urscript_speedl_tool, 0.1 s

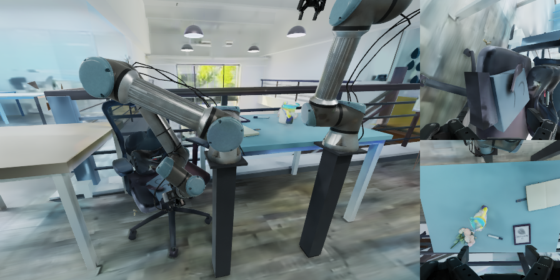R 558 -314 1140, -3 96 29, -98 3 -18, 87. L -200 569 733, -47 60 64, -36 -80 49, 88. Camera 350, 0 34 94, 100 0 0

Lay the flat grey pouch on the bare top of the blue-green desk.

speedl(in_tool([0.000, 0.000, 0.000, 0.00, 0.00, 0.00]), a=5) # right
rq_move(0) # right
speedl(in_tool([0.007, -0.031, 0.002, -0.35, 0.02, -0.02]), a=5) # left
rq_move(0) # left
